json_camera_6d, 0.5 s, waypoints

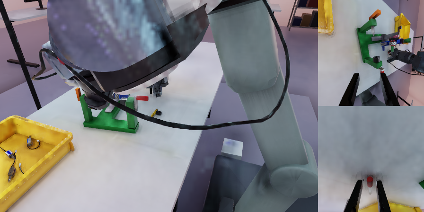R -21 -74 1076, -3 69 73, -99 8 -12, 27. L -162 -30 658, -1 33 94, 30 -90 32, 43. Camera 538, -1 -84 -54
{"right": {"position": [-0.021, -0.074, 1.076], "rotation": [0.139, 0.722, -0.678, -0.990, 0.082, -0.115], "gripper": 0.027}, "left": {"position": [-0.162, -0.030, 0.658], "rotation": [-0.953, -0.288, 0.093, 0.303, -0.898, 0.319], "gripper": 0.043}}

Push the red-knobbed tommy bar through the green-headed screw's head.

{"right": {"position": [-0.021, -0.073, 1.078], "rotation": [0.139, 0.722, -0.678, -0.990, 0.082, -0.115], "gripper": 0.027}, "left": {"position": [-0.162, -0.030, 0.658], "rotation": [-0.953, -0.288, 0.093, 0.303, -0.898, 0.319], "gripper": 0.044}}
